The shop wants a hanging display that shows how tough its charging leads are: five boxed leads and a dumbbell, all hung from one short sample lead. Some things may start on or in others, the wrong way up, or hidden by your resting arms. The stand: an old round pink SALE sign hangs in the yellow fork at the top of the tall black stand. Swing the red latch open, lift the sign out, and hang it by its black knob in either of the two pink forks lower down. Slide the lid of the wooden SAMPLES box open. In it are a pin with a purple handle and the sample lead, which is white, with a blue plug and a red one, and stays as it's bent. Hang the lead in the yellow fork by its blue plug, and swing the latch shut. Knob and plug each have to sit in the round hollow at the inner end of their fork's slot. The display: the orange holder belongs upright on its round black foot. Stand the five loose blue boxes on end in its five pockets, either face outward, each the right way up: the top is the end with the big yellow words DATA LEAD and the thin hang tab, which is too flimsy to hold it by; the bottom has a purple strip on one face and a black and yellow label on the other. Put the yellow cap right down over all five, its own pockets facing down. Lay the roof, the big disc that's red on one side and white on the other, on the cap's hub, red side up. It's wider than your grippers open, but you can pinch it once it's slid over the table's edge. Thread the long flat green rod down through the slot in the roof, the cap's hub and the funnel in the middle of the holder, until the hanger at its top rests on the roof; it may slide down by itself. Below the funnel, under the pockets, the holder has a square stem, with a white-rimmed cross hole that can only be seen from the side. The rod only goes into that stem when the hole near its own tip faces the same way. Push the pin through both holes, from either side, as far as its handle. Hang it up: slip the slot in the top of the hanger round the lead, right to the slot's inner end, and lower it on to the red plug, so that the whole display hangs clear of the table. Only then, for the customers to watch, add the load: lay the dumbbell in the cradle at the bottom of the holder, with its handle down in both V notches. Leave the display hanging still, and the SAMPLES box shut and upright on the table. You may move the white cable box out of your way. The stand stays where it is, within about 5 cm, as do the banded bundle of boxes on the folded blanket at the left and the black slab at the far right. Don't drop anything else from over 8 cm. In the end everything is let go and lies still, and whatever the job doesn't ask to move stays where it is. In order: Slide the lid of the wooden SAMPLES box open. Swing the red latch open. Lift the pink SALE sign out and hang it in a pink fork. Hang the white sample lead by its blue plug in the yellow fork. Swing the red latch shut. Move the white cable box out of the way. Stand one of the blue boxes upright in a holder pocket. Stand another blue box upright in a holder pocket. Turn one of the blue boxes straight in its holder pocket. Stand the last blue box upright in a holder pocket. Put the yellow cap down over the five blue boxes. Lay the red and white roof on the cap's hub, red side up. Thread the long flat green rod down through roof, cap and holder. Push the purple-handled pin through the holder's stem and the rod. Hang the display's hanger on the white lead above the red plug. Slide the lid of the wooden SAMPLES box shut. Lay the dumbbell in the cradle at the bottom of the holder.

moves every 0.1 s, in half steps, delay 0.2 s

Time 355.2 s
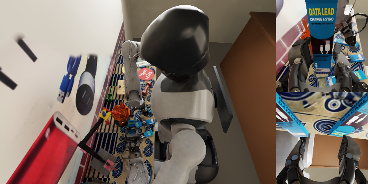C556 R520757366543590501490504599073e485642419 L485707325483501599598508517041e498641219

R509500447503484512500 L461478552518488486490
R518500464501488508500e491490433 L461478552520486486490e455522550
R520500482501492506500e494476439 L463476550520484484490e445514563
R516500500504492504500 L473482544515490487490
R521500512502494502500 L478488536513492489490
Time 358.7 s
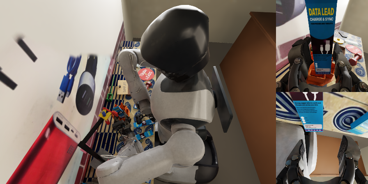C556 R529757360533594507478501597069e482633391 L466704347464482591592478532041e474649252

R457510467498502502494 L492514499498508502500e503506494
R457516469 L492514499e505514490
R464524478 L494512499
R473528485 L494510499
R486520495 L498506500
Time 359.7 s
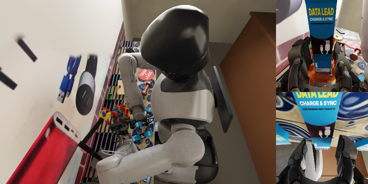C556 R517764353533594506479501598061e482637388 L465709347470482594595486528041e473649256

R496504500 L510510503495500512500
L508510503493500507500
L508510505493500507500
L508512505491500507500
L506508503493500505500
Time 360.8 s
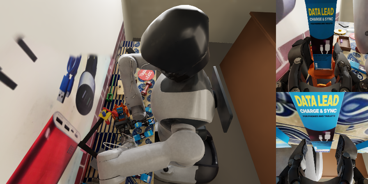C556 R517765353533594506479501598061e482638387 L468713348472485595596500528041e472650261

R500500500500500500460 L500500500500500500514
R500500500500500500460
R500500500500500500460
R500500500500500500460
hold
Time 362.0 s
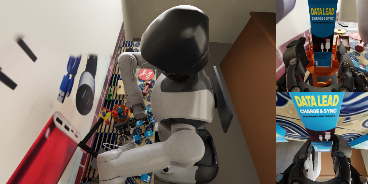C556 R519761356533594506479501598041e482634391 L469713345472485595596500528059e472649259

R513474568495490493490 L510510465492498495500
R512472564491484487490 L505510470485496490500e514482443
R512468560488480483490 L501512472480492484500e519472436
R504468557484478484490 L495506469478488480500
R504466557481478486490 L499510470474488479500
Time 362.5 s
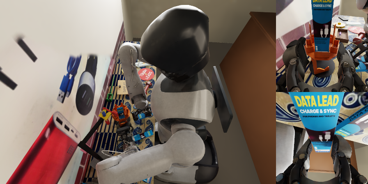C556 R523754371541591504467511594041e484625401 L471717336469497595595496531059e474645252

R496464556479480494490e526458565 L506518460472488477500
R490462557476482502490e534452576 L512524457472488477500e515454471
R479464544475488510490 L521530450476490477500e515468471
R472468535476492514490 L528534447480490480500
R475476524481496512490 L527532456484492484500
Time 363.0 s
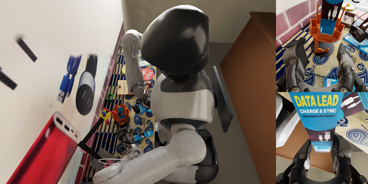C556 R522746384544590494450530581041e490616414 L474722327462526589590486542059e477635245

R474480515483498512490 L531528455485496484500
R471482511482496514490 L535528449484498482500
R467482511480496516490 L538532442484496480500
R479488506487500509490e527488535 L522520464491498489500e510492483
R481488508489500509490 L522520462489498489500e512490481
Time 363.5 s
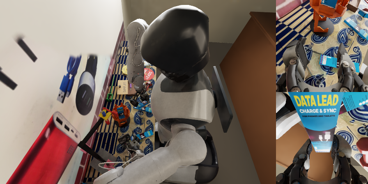C556 R515741388534592480442537572041e498608424 L482730315464544583585478548059e479631242

R473486509484498515490 L527522450485496484500
R467484511482498518490 L535526437484496480500
R481490506489500511490 L520516460491496489500
R485488511489500511490 L514520459489494491500
R480482516484496516490 L521528448487490485500
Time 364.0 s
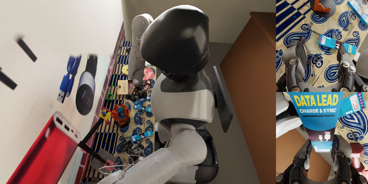C556 R509739391524592470436539567041e506605433 L488735304469556577581474552059e481628238

R474480521482498518490 L525534436484488482500e519494472
R477476524482498518490 L523534436484486484500e521496468
R477474528482498520490e567494551 L520532438484486484500
R479474528484500520490e568496547 L520532440484486484500
R479466526479500524490 L516528437480486484500
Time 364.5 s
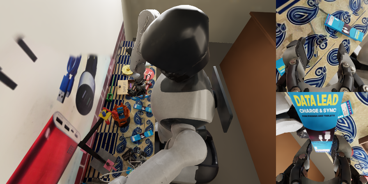C556 R504734396513590458427538557041e517603441 L494743290470570565571471564059e484626235

R479456530479496526490 L513528431478484484500
R481466524486498519490 L507518452483490488500e513486487
R477458512484498520490 L502514456481488486500e513478491
R476444504479494528490 L495514451476484483500
R463440490477494532490 L495512453472484483500
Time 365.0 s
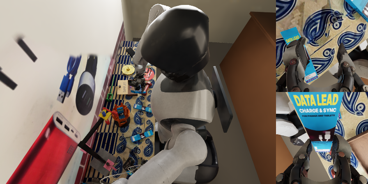C556 R501725401499583444419532548041e533601449 L497750275474584548559474576059e485623234

R454442475477494532490 L494510463471484485500
R468464479486496521490 L496504483485490492500
R466470474488498519490 L497502492485492492500
R457466464483496524490 L502508484477486490500
R465472466486496521490e521532526 L499504494482490494500e502496500
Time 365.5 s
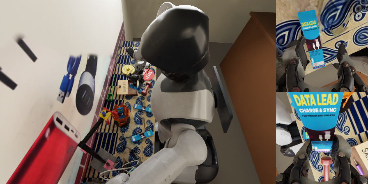C556 R493714397485571432411520540041e544603453 L497753266481595526546485588059e485618236

R459478468484496522490e517548532 L500504496484492494500e502500496
R446474460479494530490 L501506492481488492500
R461482472486496521490 L500502500488492495500
R461488472486498519490 L502502504496496498500
R449488467481496528490 L502502496494496497500
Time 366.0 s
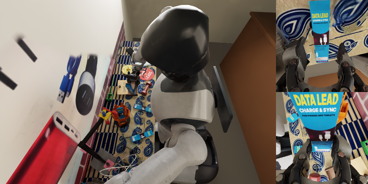C556 R483708389476557422406507534041e547615460 L497754263485598509537498593059e485618237

R449486453476496534490
R457490445479498532490
R478492462484500518490
R487498467487502513490
R492504463492500515490
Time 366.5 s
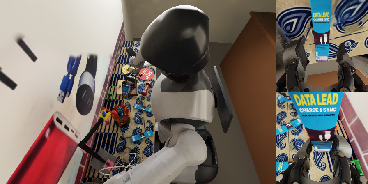C556 R473707380467539414406489531041e549634466 L497754263486599506535500594059e485618238

R492502461490500515490e584680486
R497502474491502507490e576654482
R500512480493500505490e575650475
R500518482496502504490e575652471
R500520484e578656468
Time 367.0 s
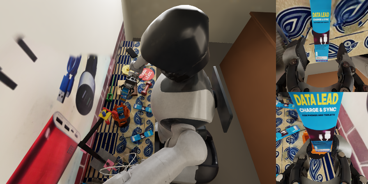C556 R472707373465532412407482531041e551648467 L497754263486599506535500594059e485618238

R502520484496502502490e582658464
R504518484e586660463
R501510488e590656461
R497504492e599662460
R497506492e603668456
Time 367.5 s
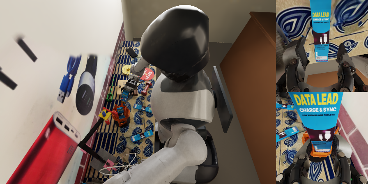C556 R471710370463530412407481532041e549651467 L497754263486599506535500594059e485618238

R499506494e607668457
R500502496e611668457
Re615666457
Re615666457
Re615666457
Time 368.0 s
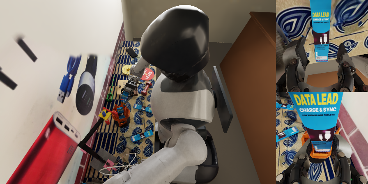C556 R471711369463530412407481532041e547651467 L497754263486599506535500594059e485618238

R500504498500500504506
R502510496
R504516496
R502518496
R504514496
R506510497
R504510498498500498500e478486498
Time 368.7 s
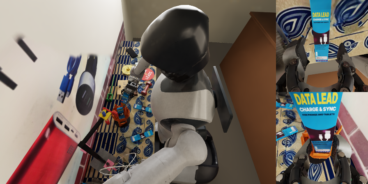C556 R471715369463529412408479532041e544651467 L497754263486599506535500594059e485618238

R500512500e470482497
R494514501497498488500
R488512503496500481500
R487514505496500481500
R492512503497500488500e467482493
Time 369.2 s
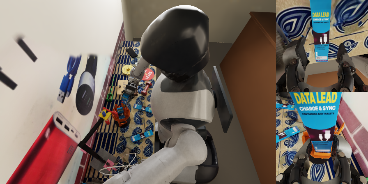C556 R471717369465529411406488533041e539648466 L497754263486599506535500594059e485618238

R494512503499498490500e465478492
R494512501503498488500
R492512501503498488500
R496506500503500492500
R498506502
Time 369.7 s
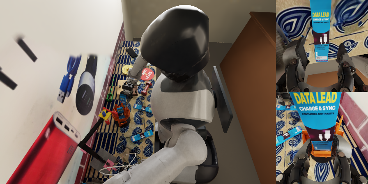C556 R469720369469531410406499533041e533646465 L497754263486599506535500594059e485618238

R500504502e492492497
R500504502e492492497
R500504502
R500504502
R500504502
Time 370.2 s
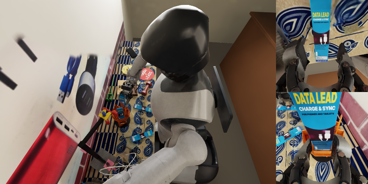C556 R469720369469532411406500533041e531645464 L497754263486599506535500594059e486618236

R500504502
R500504502
R500504502
R500504502
R500504502
R500504502
R500504502 Le515504475
R500504502 Le531508451
R500504502 L498500504e542512440
R500504502 L496500504e546514440
R500504502 L496500504e548516443
R500504502 L494498503e552518447
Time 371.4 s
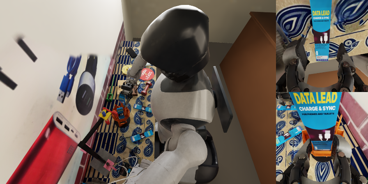C556 R469720369469532411406500533041e531645464 L498754262487599505536500593059e492620228

R502504502 L494498503e553520449
R502504502 L494500503e555522453
R500504502 L496500502e555524455
R500504502 L496498502e558526460
R502504502 L494498501e560528462
